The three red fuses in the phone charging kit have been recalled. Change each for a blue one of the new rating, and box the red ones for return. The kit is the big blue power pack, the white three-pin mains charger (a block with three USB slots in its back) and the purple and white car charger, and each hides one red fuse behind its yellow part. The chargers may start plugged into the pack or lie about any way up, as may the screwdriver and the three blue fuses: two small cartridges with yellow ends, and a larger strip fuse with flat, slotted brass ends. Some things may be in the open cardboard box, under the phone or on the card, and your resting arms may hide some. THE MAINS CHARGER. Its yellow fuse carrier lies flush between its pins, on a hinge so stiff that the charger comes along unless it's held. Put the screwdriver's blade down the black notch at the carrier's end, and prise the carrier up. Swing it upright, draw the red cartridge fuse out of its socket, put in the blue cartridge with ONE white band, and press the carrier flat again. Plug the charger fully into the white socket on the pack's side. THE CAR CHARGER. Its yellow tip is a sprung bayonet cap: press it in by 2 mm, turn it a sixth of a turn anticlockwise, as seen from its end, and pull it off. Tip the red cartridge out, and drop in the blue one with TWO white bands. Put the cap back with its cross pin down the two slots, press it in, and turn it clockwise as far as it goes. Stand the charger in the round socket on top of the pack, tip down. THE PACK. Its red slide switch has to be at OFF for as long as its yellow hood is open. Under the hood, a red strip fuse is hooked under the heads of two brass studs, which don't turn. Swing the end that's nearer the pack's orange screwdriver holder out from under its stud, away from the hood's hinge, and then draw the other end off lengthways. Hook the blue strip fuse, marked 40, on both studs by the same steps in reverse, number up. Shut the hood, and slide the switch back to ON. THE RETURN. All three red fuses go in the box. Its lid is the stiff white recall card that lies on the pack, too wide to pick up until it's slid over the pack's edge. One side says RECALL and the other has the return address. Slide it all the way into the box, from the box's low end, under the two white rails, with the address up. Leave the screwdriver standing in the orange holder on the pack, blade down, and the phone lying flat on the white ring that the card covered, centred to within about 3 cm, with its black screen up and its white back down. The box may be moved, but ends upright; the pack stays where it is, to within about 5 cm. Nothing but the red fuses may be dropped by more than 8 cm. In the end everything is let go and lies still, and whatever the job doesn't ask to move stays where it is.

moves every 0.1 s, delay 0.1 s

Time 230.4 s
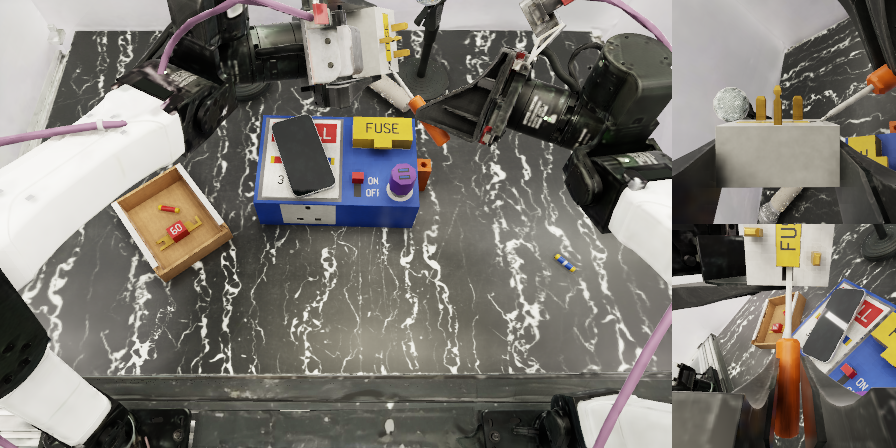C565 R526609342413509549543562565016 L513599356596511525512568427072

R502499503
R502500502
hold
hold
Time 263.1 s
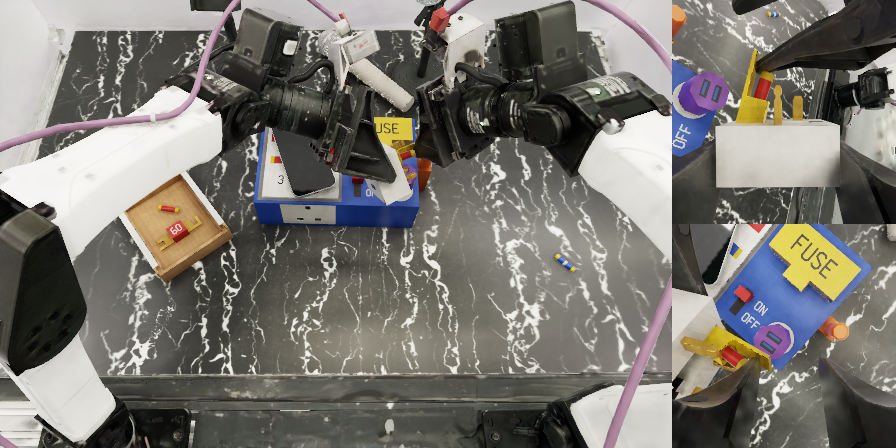C565 R531628344449569551577510563044 L517626331593535495522432430072

R499508515503501498500 L501498499
R498507513
R499503510 L500498501
R499501510503501499500 L500497501
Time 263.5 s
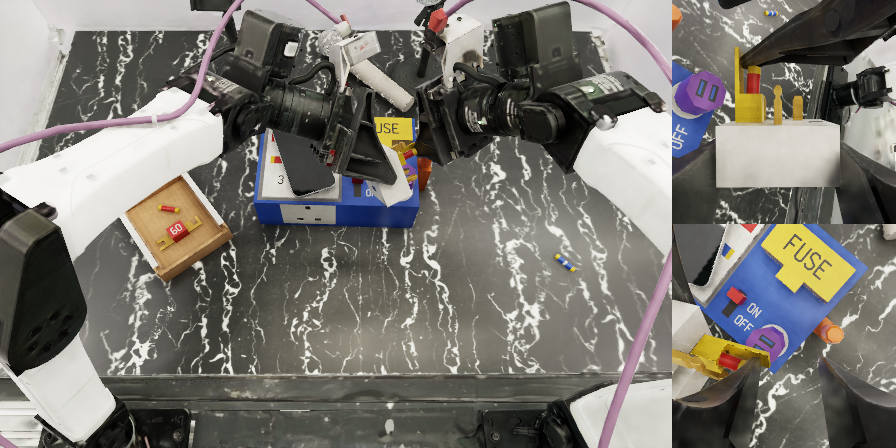C565 R531630346450570551578510562044 L517627331593535495522432430072

R499501510503501499500 L500497501
R504499501500501499500 L509489505500491495490
R510496492498501499500 L517482509497482490490
R517486483494505501500 L524480501494476486490
R522475476491510504500 L529477496492471484490
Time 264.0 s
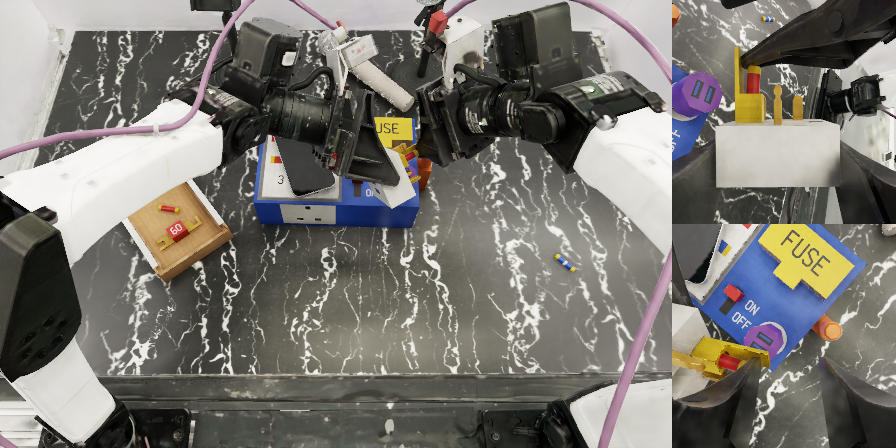C565 R533631344452572550579510561044 L520627329595531500524426437072

R519474476485518508489 L529478493492471480490
R512477480480525511489 L526481495491471478490
R506487483475531512486 L517504505489472481490
R505498479469534512494 L507529520487469486490
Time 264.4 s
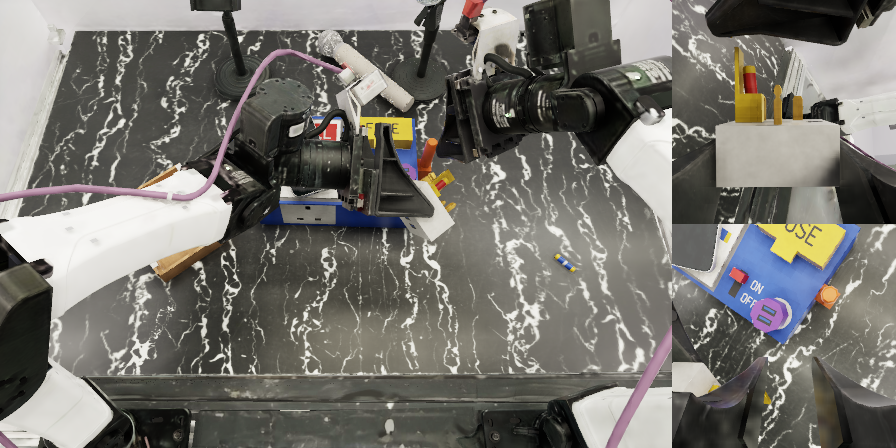C565 R537624340455574549587523545032 L530623312599514503513416447072

R507505475465537511488 L498540538487468493490
R508505474464538510491 L494542549489468497490
R508502474466540509491 L496533552493471500490
R508501474466541508500 L495524550496473502490
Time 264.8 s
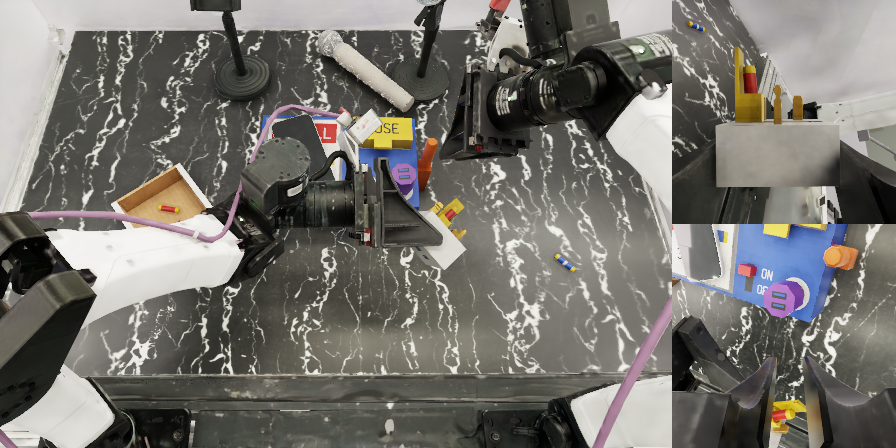C565 R537625336461583539592540506020 L530630310599507509510410458072

R506500479471539507500 L494521548497475503490
R504499485475537507500 L493523547497476504490
R501511487479529504500 L493525546497476505490
R499523487481521502500 L493526546497476505490
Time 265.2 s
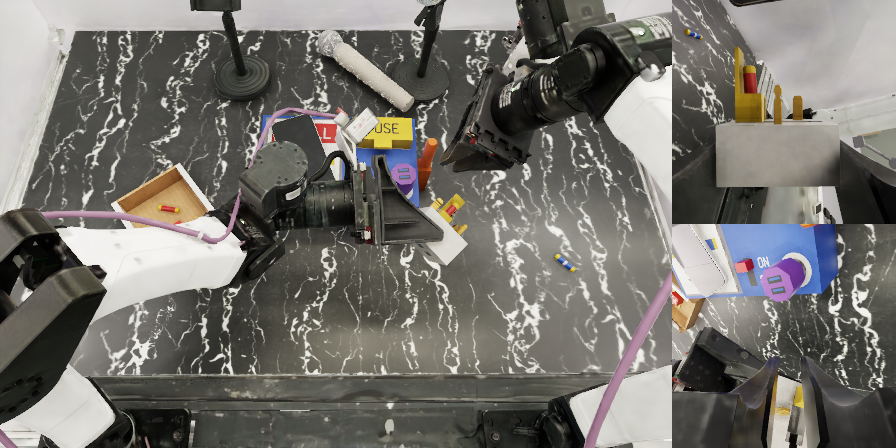C565 R537626333467589532585543468018 L531628310599504510508410458072

R500521487485513500500 L494526543497477506490
R502518487488508499500 L494521539498479505490
R503510489492505499500 L494512534499481504490
R503505489495504499500 L496505527501484502490
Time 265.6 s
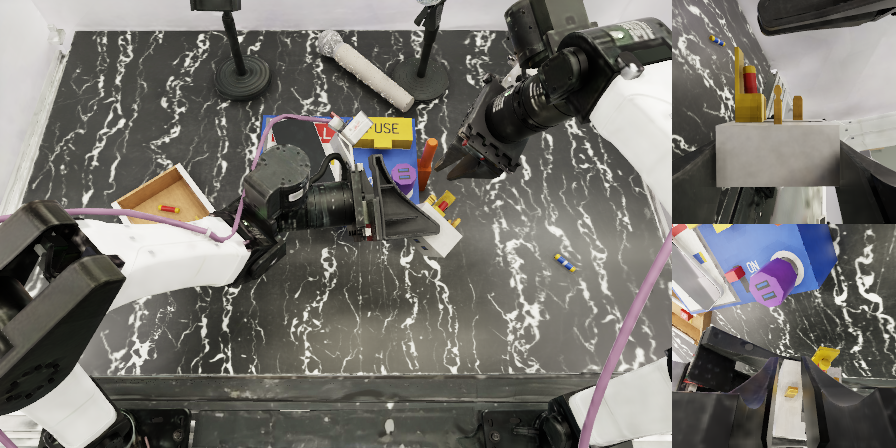C565 R537630333469591527581540457018 L530634316598508519515409462072

R503504489495503499500 L497502520501488502490
R503504489495502498500 L498502515501491501490
R503501491496502499500 L499501511500493501490
R503501491497501499500 L499501508500495501490
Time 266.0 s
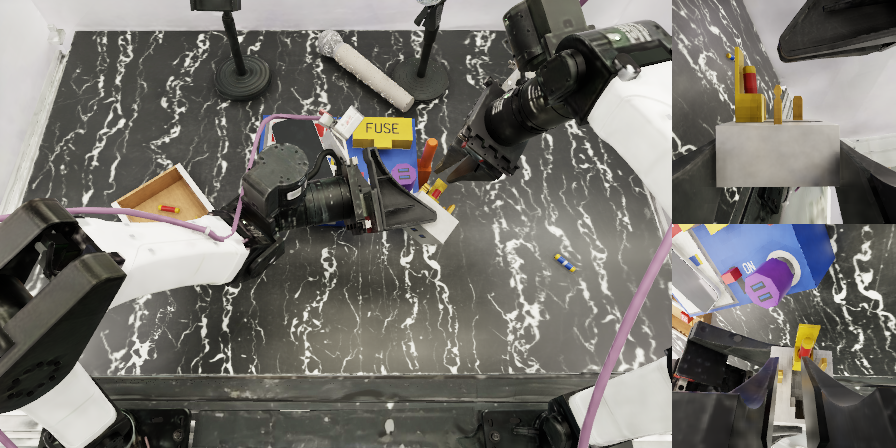C565 R537631332470592526580539454018 L529635320596509527519409463072

R502500492 L499500505500497501490
R501499494
R500497497 L500498500
R500496499 L501497499
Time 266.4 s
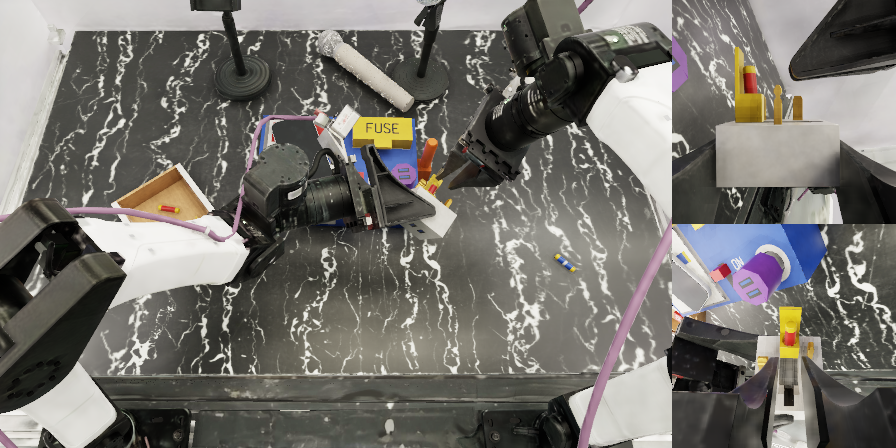C565 R538632331471593523580537452018 L529636321595511530522409465072

R500496500 L501496499
R499497500 L501496499
L501496499
L501496499
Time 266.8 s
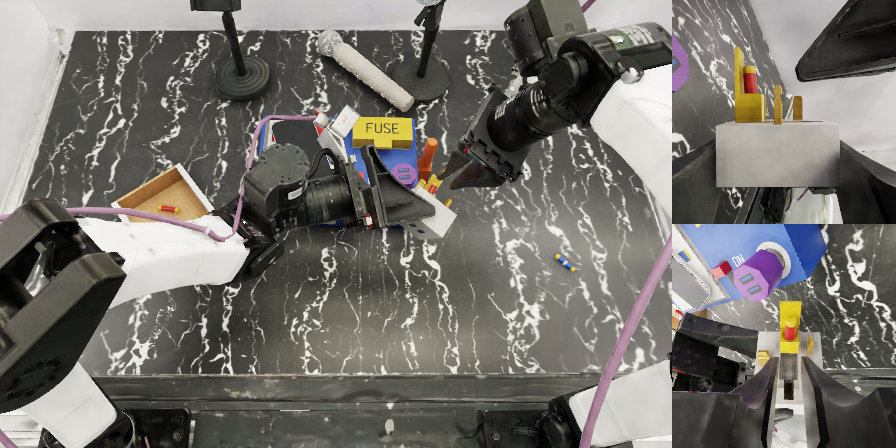C565 R538631330471593524580537452018 L529636321595511530522409465072

L501496499
L501497499
L501497499
L501497499
L501497499
L501497499
L501497499
L501497499
L501497499
L500497500
L500497500
R498507505500501501500 L500497500
R496514509500501502500 L500497500
R495520510 L500497500
R494525509 L500497501
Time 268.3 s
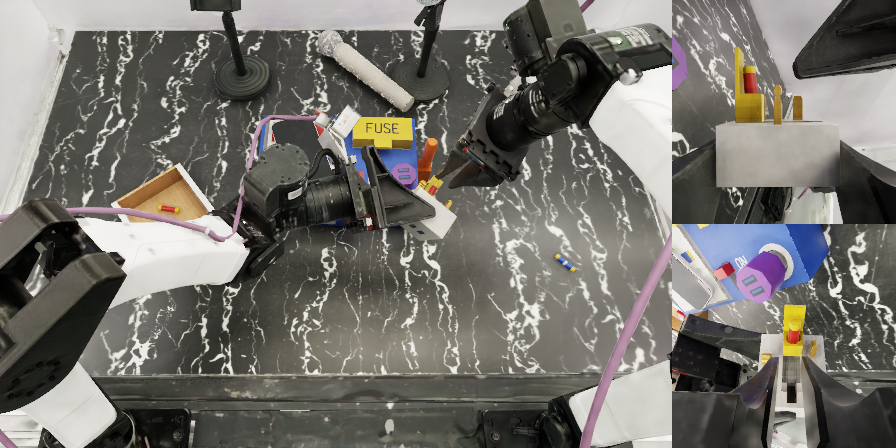C565 R538633331471592525579538453018 L529636321595511529522409464072

R494526507498501501500 L500497501
R493526505497500501500 L500497501
R494520504 L500497501
R496515504 L500497501
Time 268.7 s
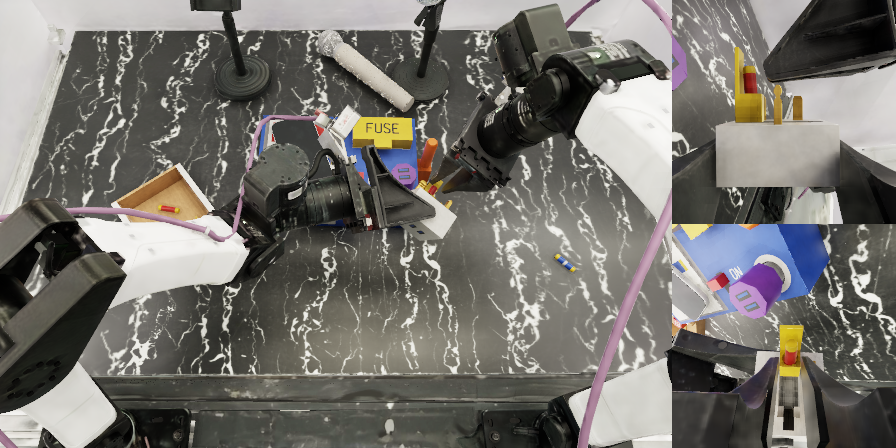C565 R536638332470592524579538452018 L529636321595511529522409464072

R497511503 L500497501
R498510502 L500498500
R498510501 L500498500
R498510501 L500497500
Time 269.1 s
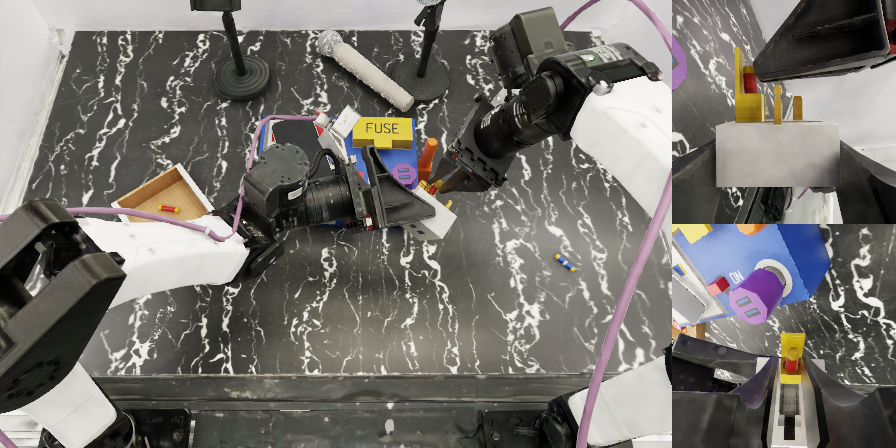C565 R536638333470592525579538452018 L529636321595511529522409464072

R499509501498500500483 L500498501
R499506500498500500483
R500502499499500501490
R501501498499499500493
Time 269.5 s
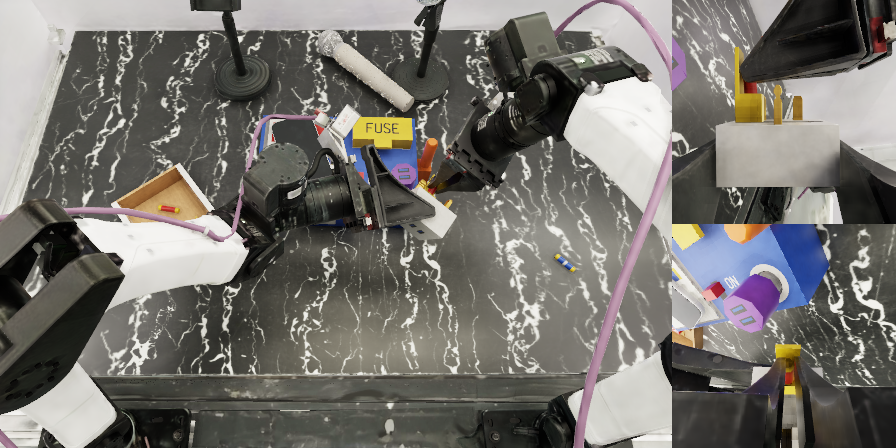C565 R536640333471593523579537451008 L529636321595511530522409464072

R504500502499499500493
R507499507499499500493
R510497511
R512495514 L501497500
R515492517 L502496499
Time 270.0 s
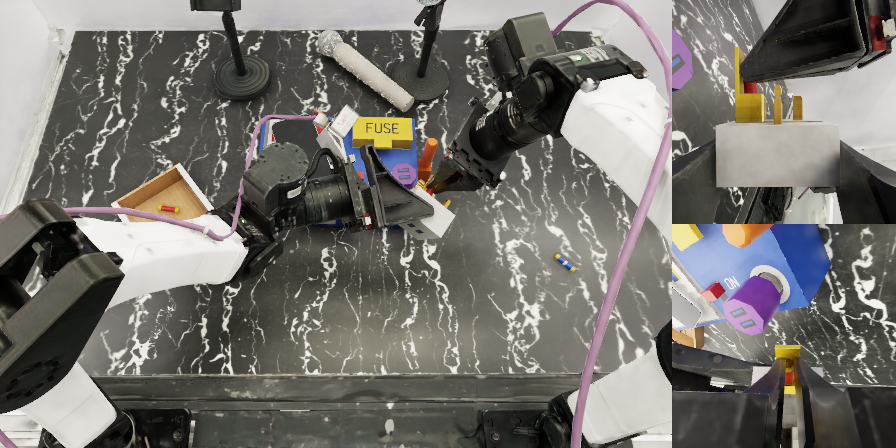C565 R535641334468593520579538451008 L528636322594512531523409465072

R518491520502501498493 L502497497
R518492518503502498493 L502498497
R518494516504503497493 L501500496
R518495515505503496493 L501501495
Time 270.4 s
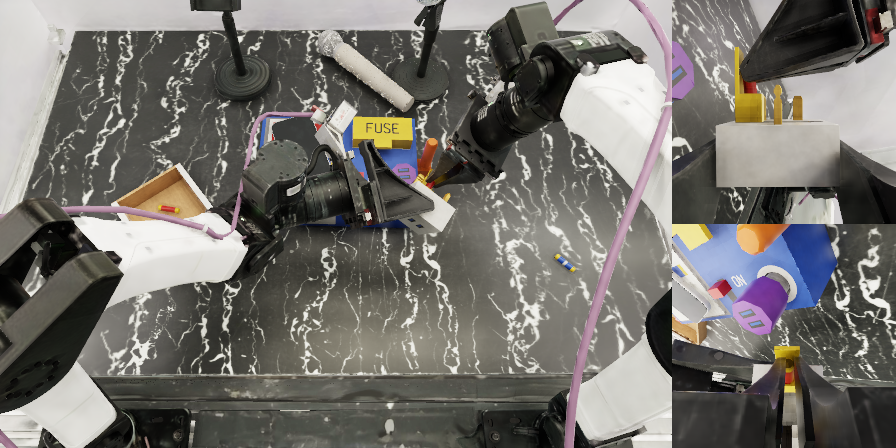C565 R535640335465592517579539452008 L529635323594511532523409464072

R518495515505503495493 L501501495
R518495515505504495493 L501501495
R518495515505504495493 L501501495
R517497515505504495493 L500502495
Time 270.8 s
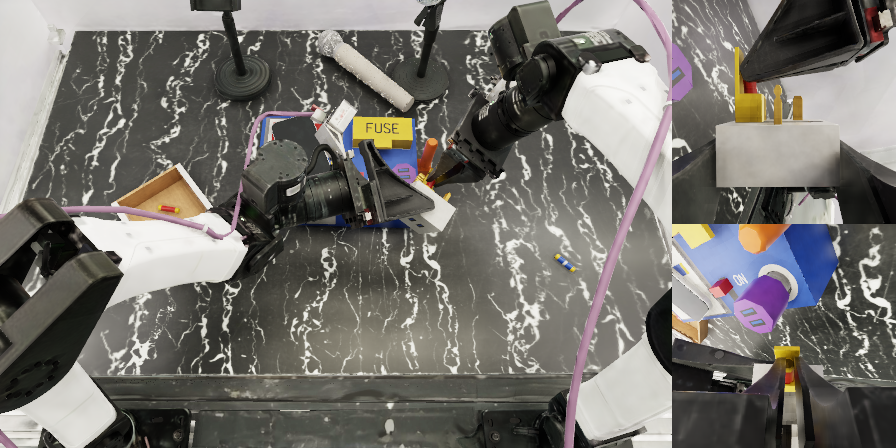C565 R535640335465592517579539453008 L529635323594510532522409464072

R517498514505504495493 L500503495
R517498514505504495493 L500503495
R515497513505504495493 L500503495
R512496513504503495493 L500503495
R511495513504503495493 L500503495
R510494514504503495493 L500503495
R511495516505503495493 L500504495
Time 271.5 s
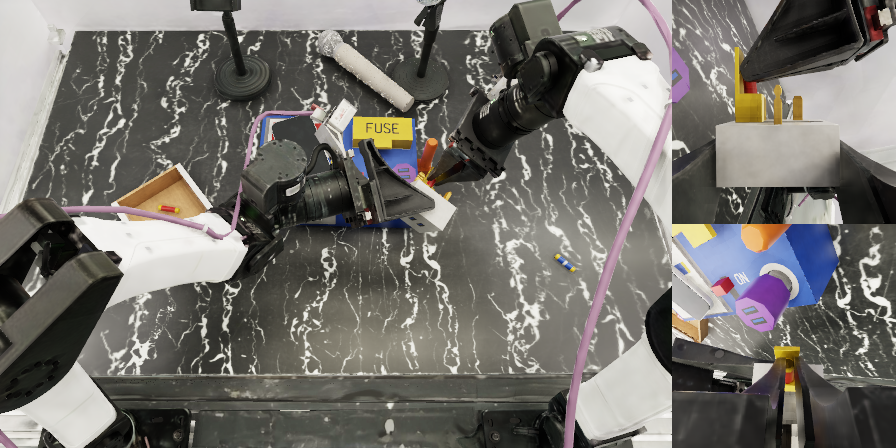C565 R535639335465592517579539453008 L529634323594509532521410463072

R512495518505504495493 L500505495
R514495520505504495493 L500505495
R515495521506504496493 L500505495
R516496522507504496493 L500505495
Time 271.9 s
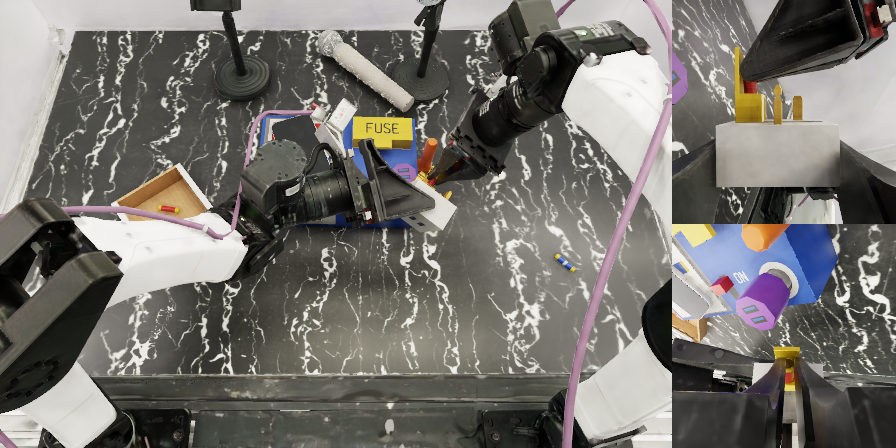C565 R536639335465593515579537452008 L529634323594509532521410463072

R517496523507504496493 L500505495
R517496523507504496493 L500505495
R518496523508504496493 L500506495
R518496523508505496493 L500505495
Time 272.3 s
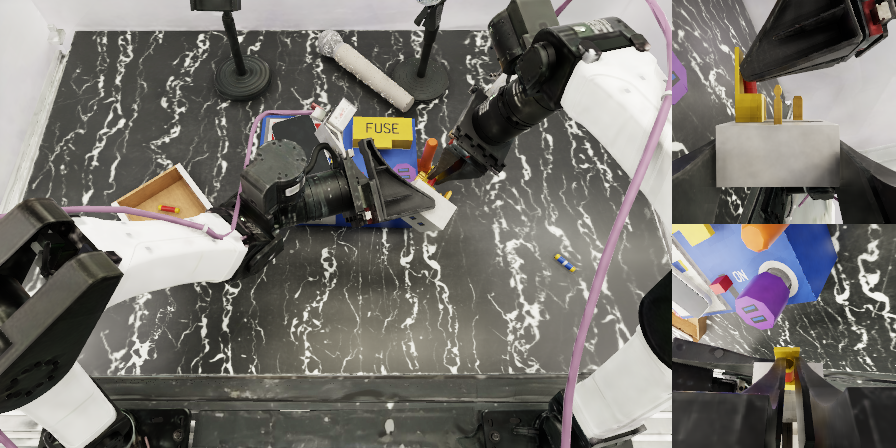C565 R536639335465593514579537452008 L529634323594509532521410463072

R518496523508505495493 L500505495
R518497523508505495493 L500506495
R517497522508505495493 L500506495
R517497523509505495493 L500506495
R518497523509505495493 L500506495
R518497523508505495493 L500506495
R518497523508505495493 L500506495
R515495522511506494493 L500506495
R512493521513508492493 L500506495
R511491520514508492493 L500506495
R509490518515508491493 L500506495
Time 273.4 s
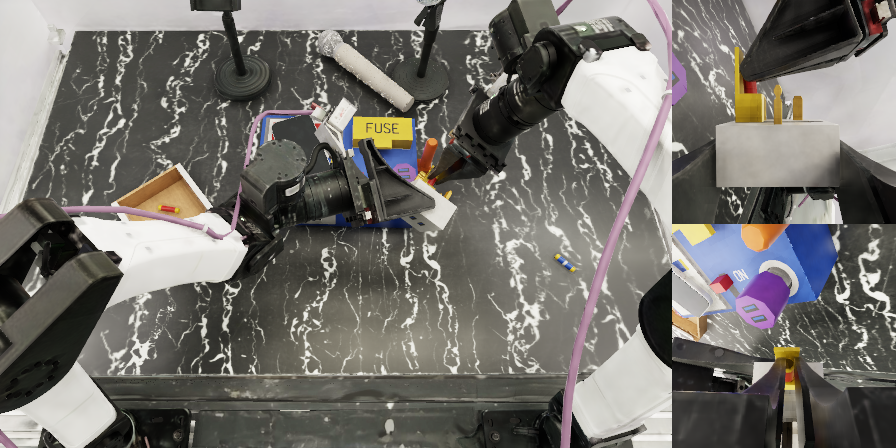C565 R536639335466593515579537452008 L529634323594509532521410463072

R509489519515507492493 L500506495
R504489515512505494493 L500505496
R502489515509503497493 L500505498
R502488512507502498493 L500504501
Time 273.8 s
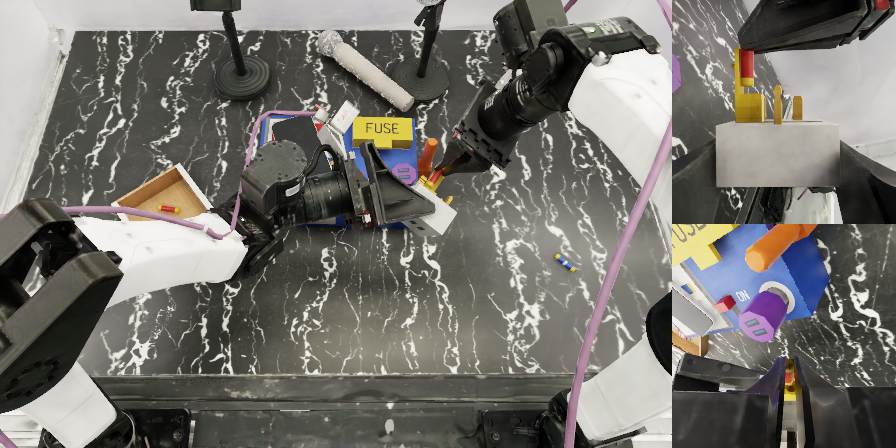C565 R538638338472593523579536450008 L529634321595509529520410462072

R503488513506501499493 L500503502
R504489514506501500493 L500503502
R502491512505501500493 L499503503
R501494509503501500493 L498503506499497501490
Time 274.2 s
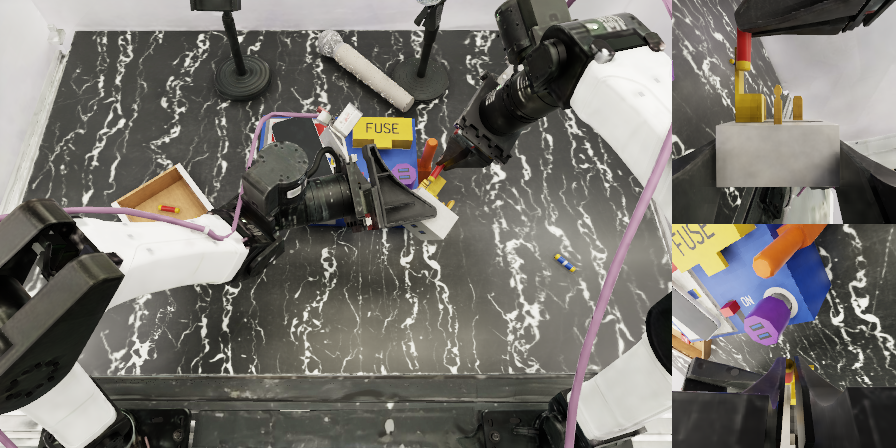C565 R539636340473593526579537451008 L530634320596509527519410462072

R500494506 L496503509499495501490
R498492504 L496503509499495501490
R498491504503499501493 L497503508499496501490
R498491504503499501493 L498503506499497501490
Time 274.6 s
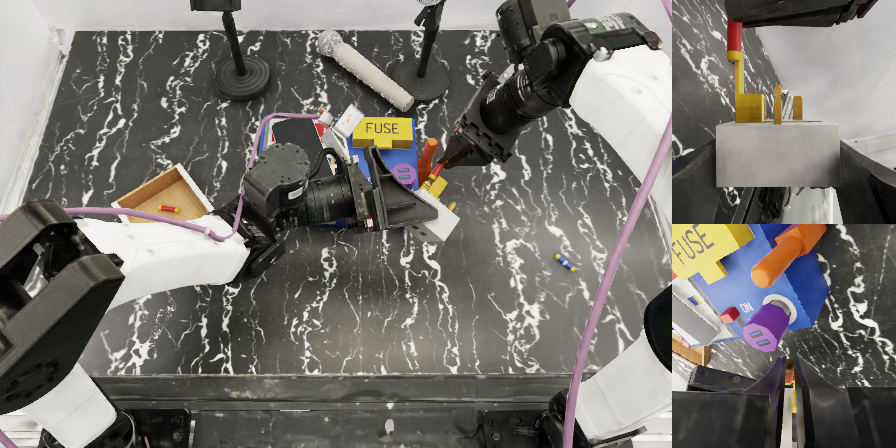C565 R539637341474593526579536450008 L530634320596509528520410462072

R499492503 L498503504
R499494501 L498503503
R499497500 L498503502
R500498499 L499503502
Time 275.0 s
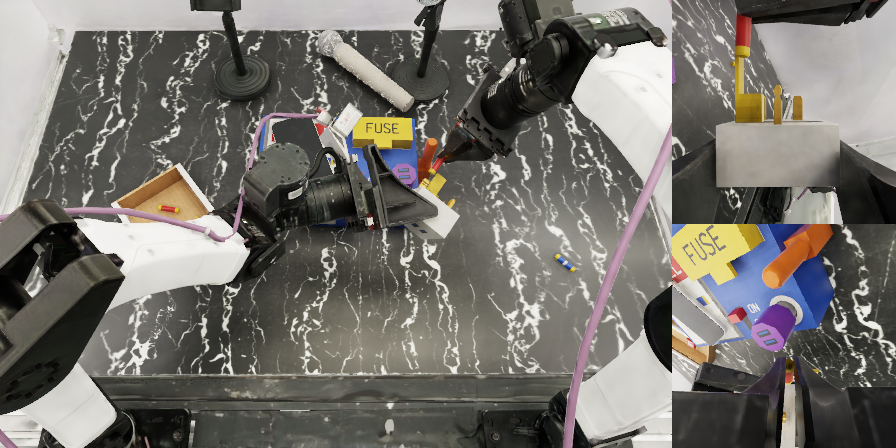C565 R539635342473592528579538451008 L530635321595509529520410462072

R500499499 L499503501
R500499498 L499502501
L499502500
L500502500
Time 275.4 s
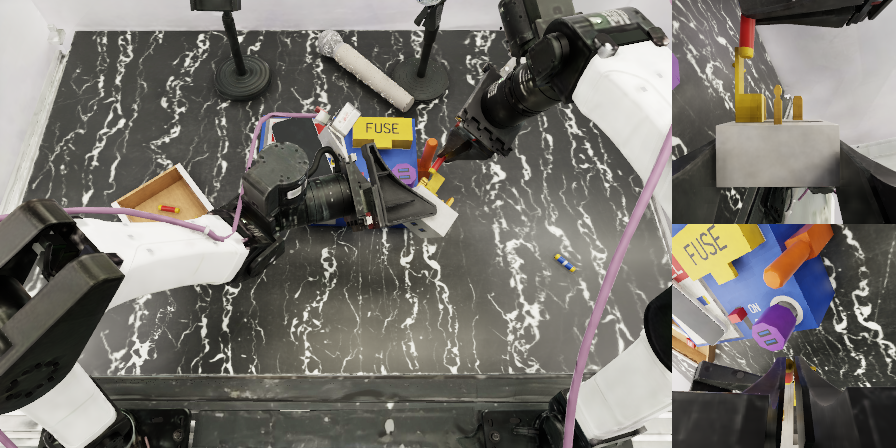C565 R539635342473592528579538452008 L529635321595510530521410463072

hold
hold
hold
hold
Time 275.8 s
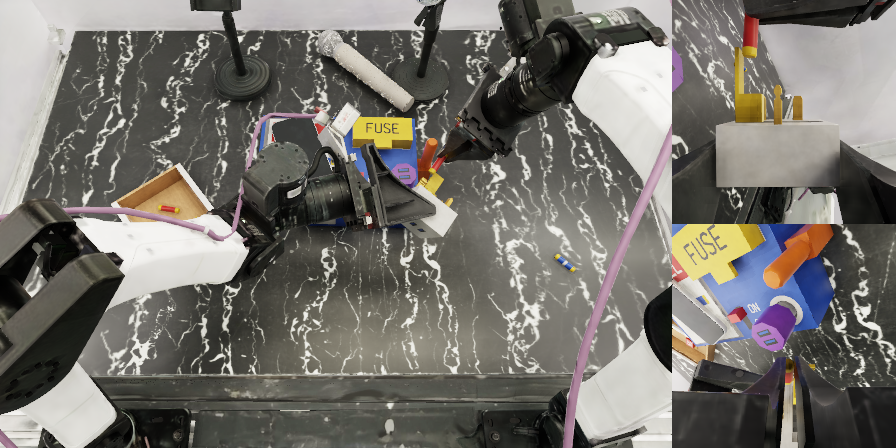C565 R539635342473592528579538452008 L529635321595510530521409463072

hold
R506491501 L491493502499498501490
R511482504 L482486505497495502490
R511483504 L462472510499490501490
R506489502 L447456514501486499490
R499502502499498499493 L433461517503482498490
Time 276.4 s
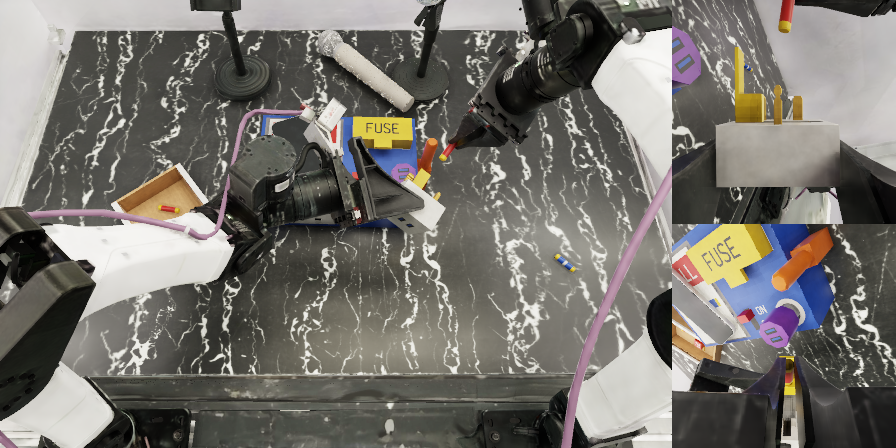C565 R543629345474591533578540452008 L520630324592512536525409467072

R496505505502497499493 L427474519502480499490
R468503505510487498493 L425494518499479501490
R441502504517477497493 L426508518496479502490
R416502501522468496493 L426510518497480502490
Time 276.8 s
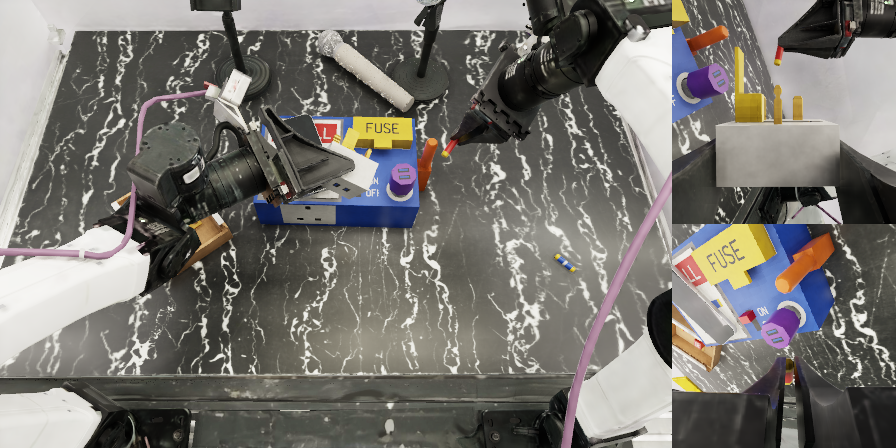C565 R538629346473589536582541461008 L496622330582509556530410470072

R406501498525465496493 L426506518498480501490
R410498501528467498493 L426502518500480501490
R415500505529469498493 L428500515500481500490
R416502507530470498493 L429500514501482500490
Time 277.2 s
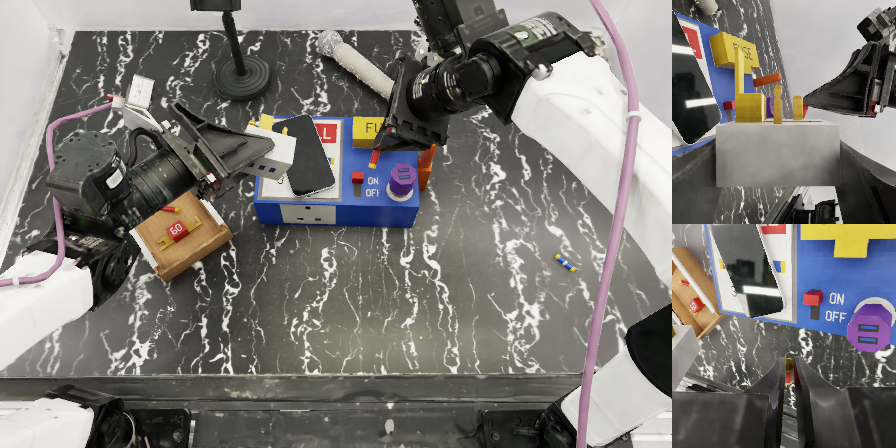C565 R509627341458580542589544504008 L469622338564510576537409480072

R413504508530470498493 L429501514500483501490
R410506508530470499493 L429502515500483501490
R408502508531470501493 L429502515500483501490
R406494508533471504493 L430502515500483501490
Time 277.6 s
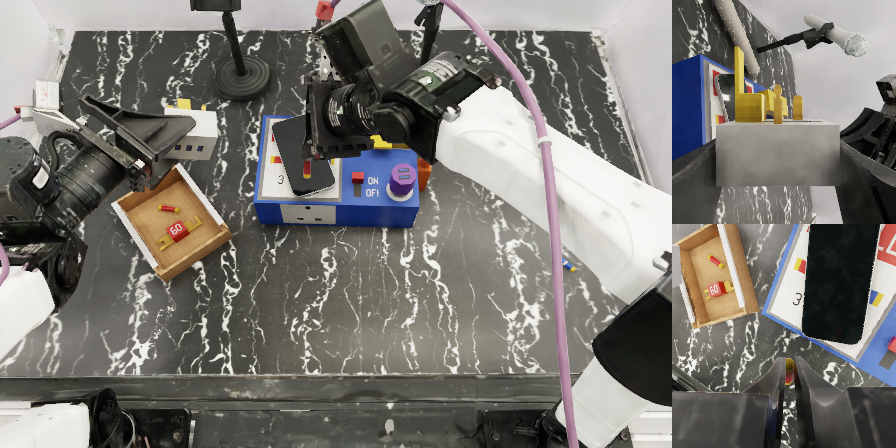C565 R484631339445571544582537543008 L444622344544509590540409490072

R404487508534471506493 L429501517501482501490
R402483507536472509493 L435502517500484501490
R401483507536473511493 L440499519501486502490
R405494504535475512493 L457491516503491503490
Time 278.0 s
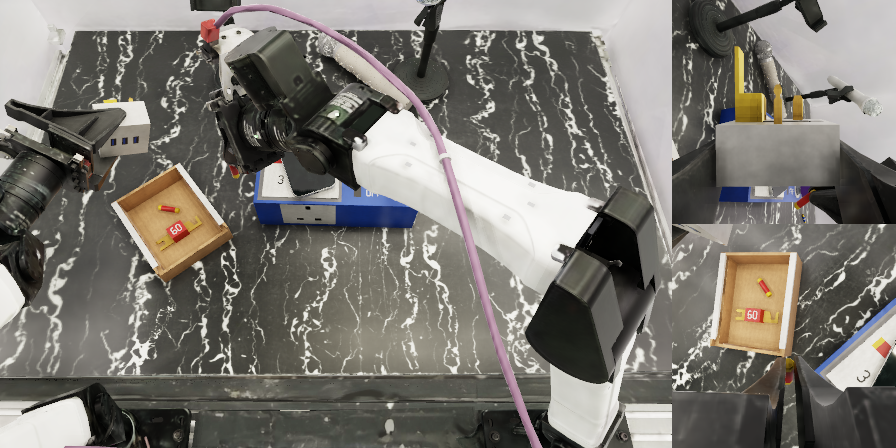C565 R456629339429555543563524574008 L420626347523514596539408504072

R407504503534476514493 L472486514505495504490
R423530500528480512493 L488486510505499504490
R437551498523483510493 L495488508505501504490
R456558498516487507493 L498489507505501504490
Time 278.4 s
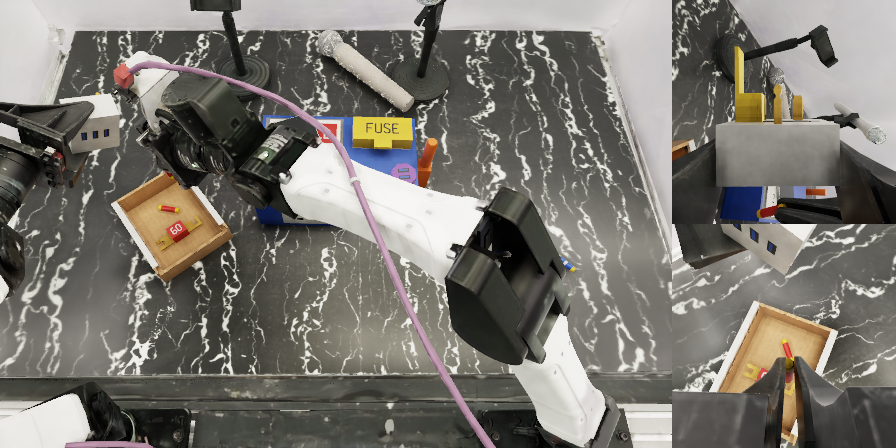C565 R434639339417539539545507589008 L414626349517513598539408506072

R469560497512491506493 L498489507505501504490
R481556496507494504493 L498489507505501504490
R488552494504496503493 L498489507504501504490
R490534493503496503493 L498490506504501503490
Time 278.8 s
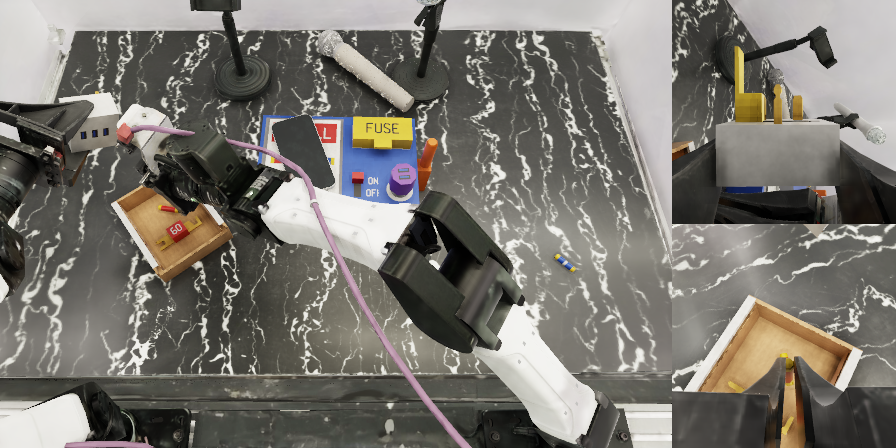C565 R429658340415537537540501592008 L414625350517512598540408505072

R491519492502497503493 L499491504503501503490
R491508492502497504493 L500496502502501502490
R491504492502497504493
R492506491501497503493
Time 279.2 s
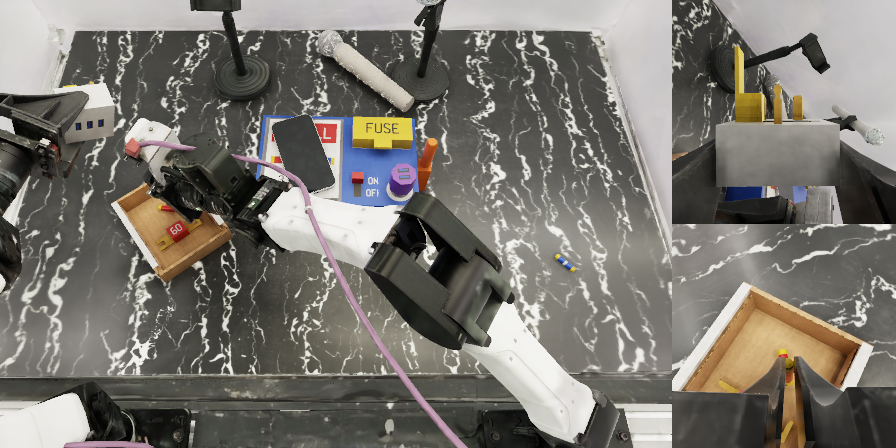C565 R429660340414535537539500592008 L413622351517510598542409501072

R493508491500497502493
R494510491
R496510494
R499508497
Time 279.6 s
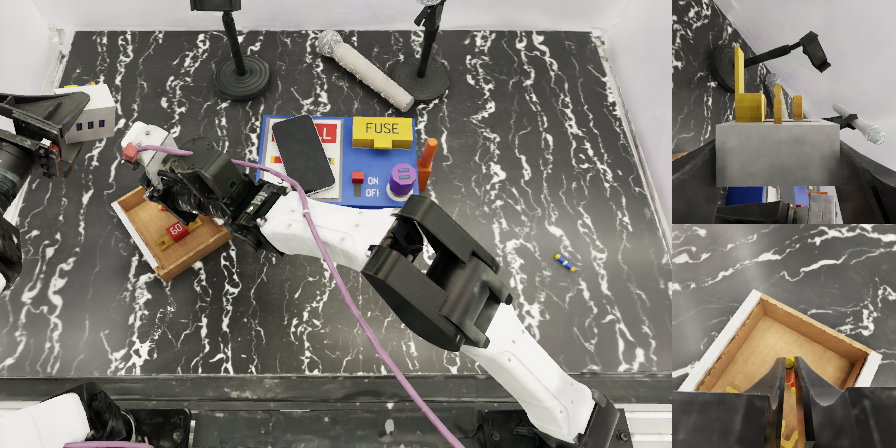C565 R427661338412533535537500593008 L413622351518510598543410501072

R501504500
R501499502
R501497503
R501497503
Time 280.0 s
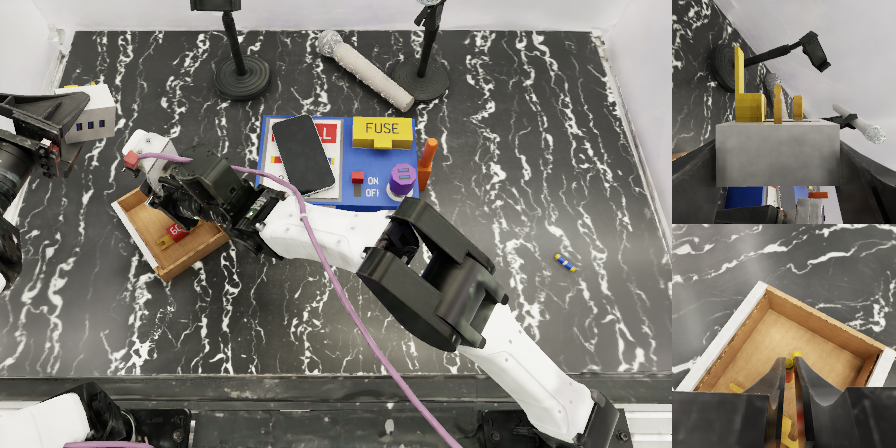C565 R427663337412534534536501593008 L413622351518510598543410501072

R501497502
R500497501
R500497501
R500498501
R500498501
R500498500
R499498500
R500498500
R500498500
R500498500
R500498500
R500498501
R500498501
R500498500
R501501499500500498514
R503505498498500497514
R503485500499501498512
R503465503500501500500
R511446499502501502500
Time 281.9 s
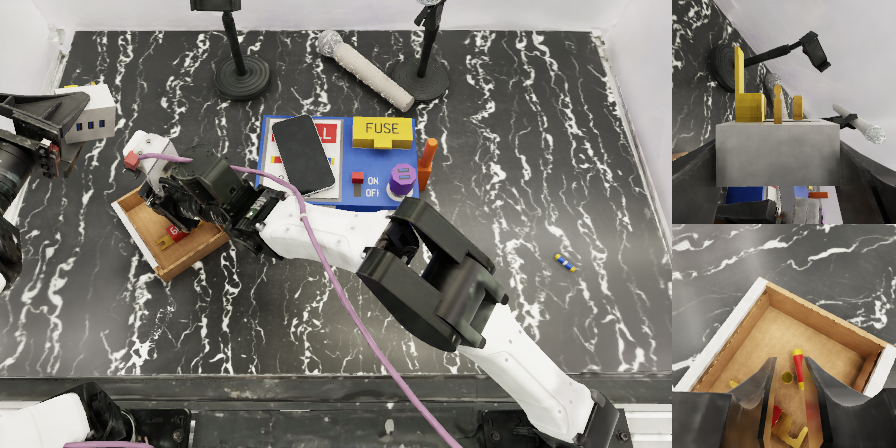C565 R428665337413537533536501593020 L413623351518510598542409501072

R519424497504500504500
R544426488505502502500
R567442483504503497500
R586472482502506490525
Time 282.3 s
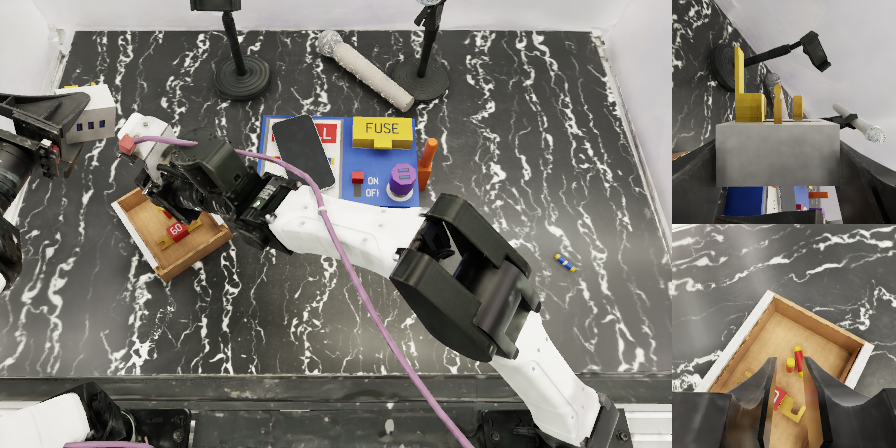C565 R437647332413535534537500593020 L413623351518510598542409501072

R590490488503508485525
R592504490502509481518
R594510491501510478500
R595510491500510477500
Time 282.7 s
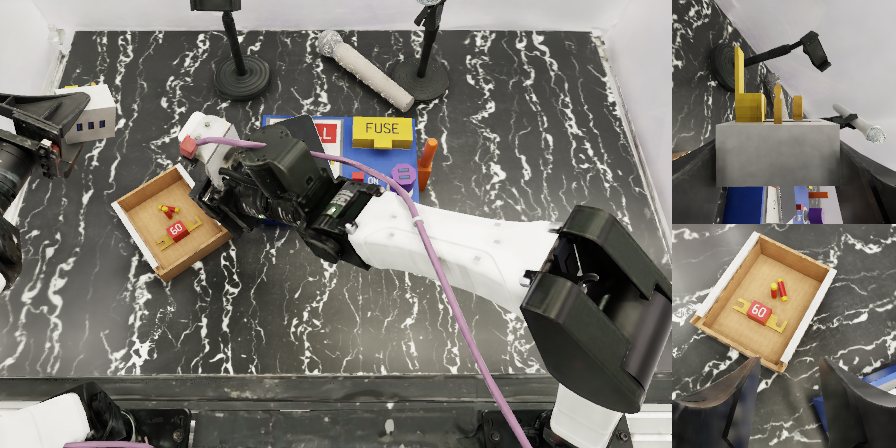C565 R463643328420545540543495590045 L413623351518510598542409502072

R596509490499510477500
R597510489497509478500
R598513486495507478500
R598515485493506479500
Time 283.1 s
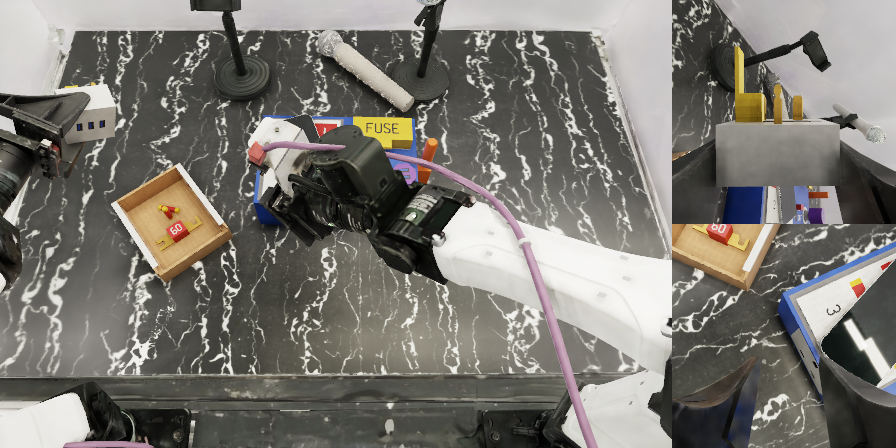C565 R489640325432557547550488586045 L413623351518510598542409502072

R597517482492505480500
R595518479490503481500
R593519476488502483500
R591518474487500485500
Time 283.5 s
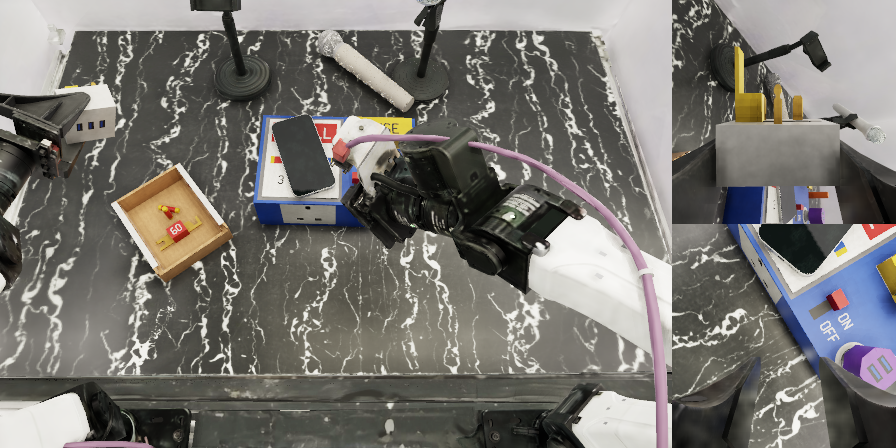C565 R518640324445567551556484581045 L413623351518510598542409502072

R589519472486499487500
R587518470485497489500
R584518469485496492500
R582517470485496494500
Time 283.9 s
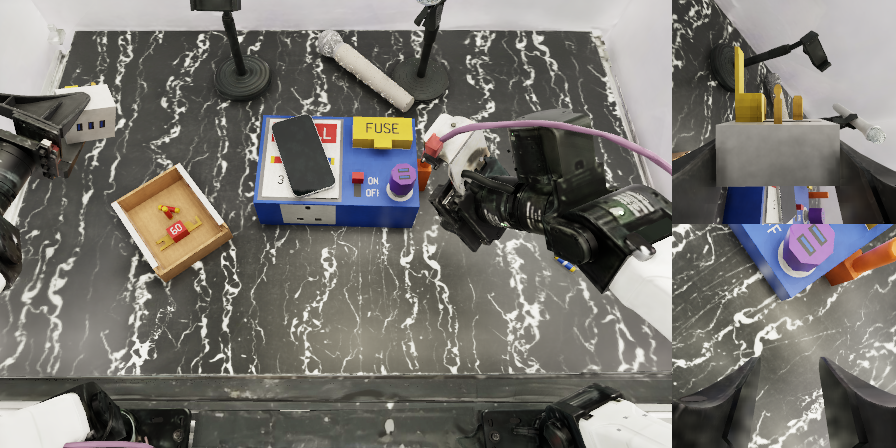C565 R547639323455574550561484577045 L413623351518510598542409502072

R578516470486496497500
R577516476489496499500
R575513483493497501500
R569525489495498502500
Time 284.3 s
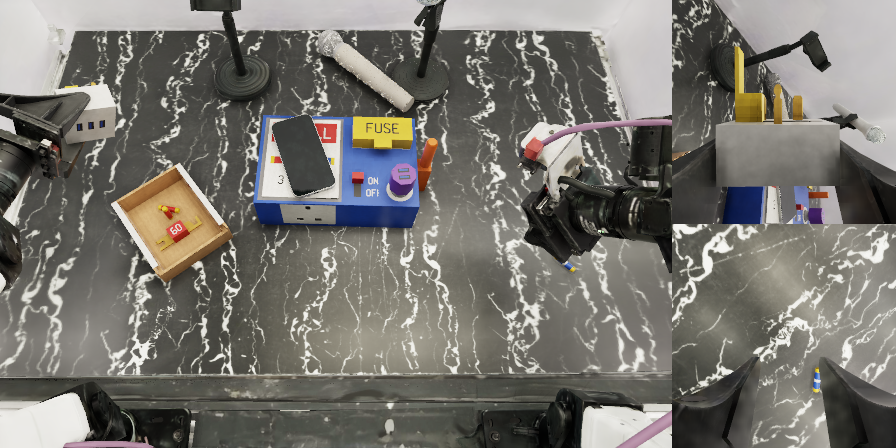C565 R576643319463580548568488572045 L413623351518510598542409502072

R563538491496498504500
R543552487494497506500
R528562483493497508500
R510552483494496508500
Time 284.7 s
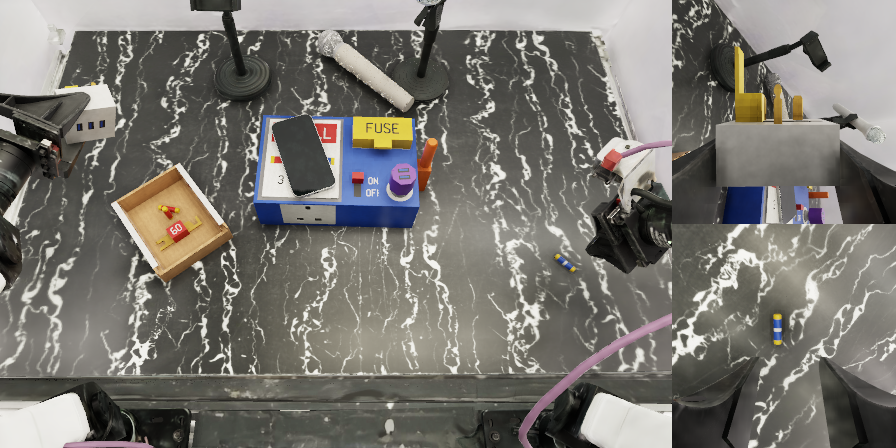C565 R598656317465582545574494567045 L413623351518510598542409502072

R501537488496496508500
R497518494500496506500
R493509496500497505500
R490507494499497506500
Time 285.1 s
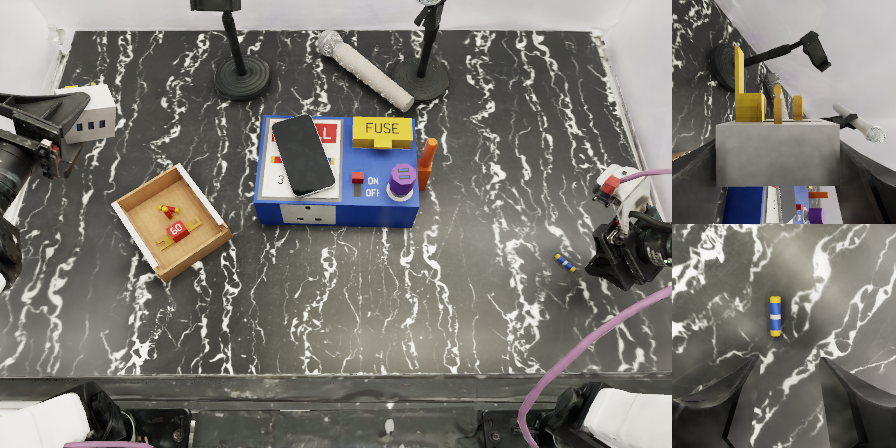C565 R600664316463582544572496569045 L413623351518510598542409502072

R488507492498498506500
R487507491497498507500
R487507491497498507500
R489506491497498506500
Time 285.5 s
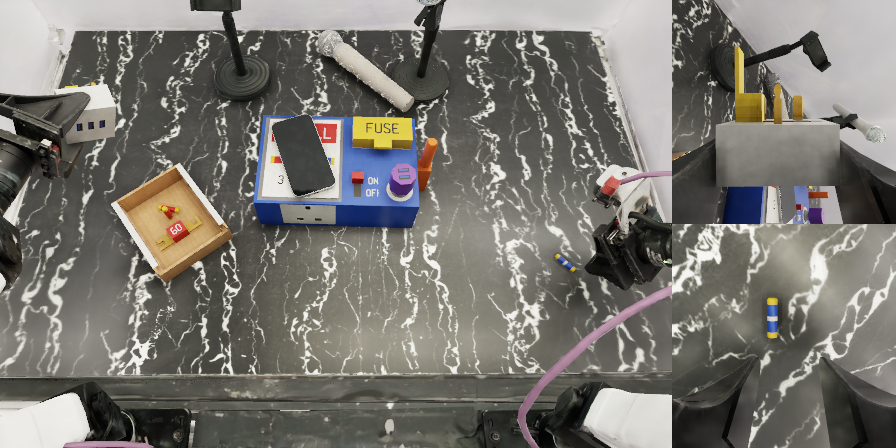C565 R600664316462581544572496569045 L413623351518510598542409502072

R491505492497499505500
R494503493497499504500
R497501495
R499500498
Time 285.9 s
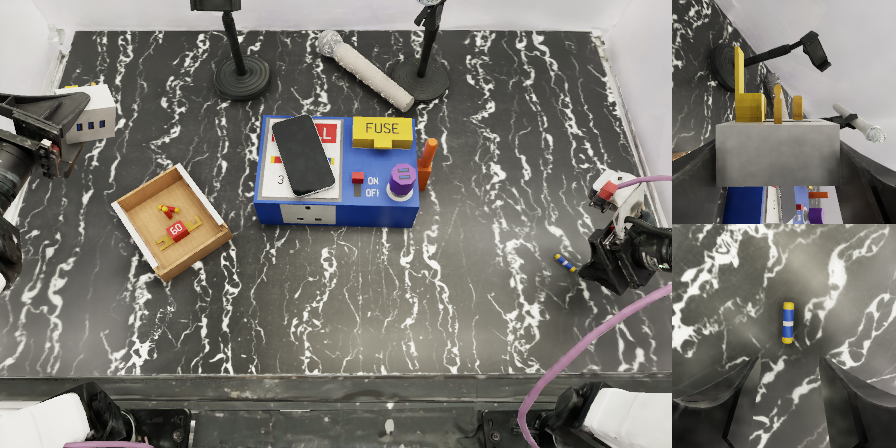C565 R597665314458581541571501571045 L413623351518510598542409502072

hold
R501498501
R502498502
R502498502
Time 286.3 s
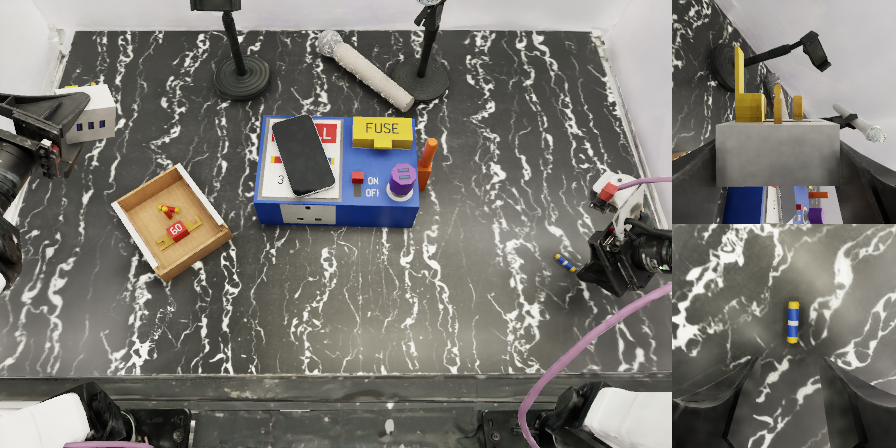C565 R597665314457581541571502571045 L413623351518510598542409502072

R502498502
R502498502
R502498502
R502498502
R502498502
R502498502
R502498502
R502499502
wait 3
R500506504501501499500
R501511507502502498500
R499517508502502498500
R498523506500503499500
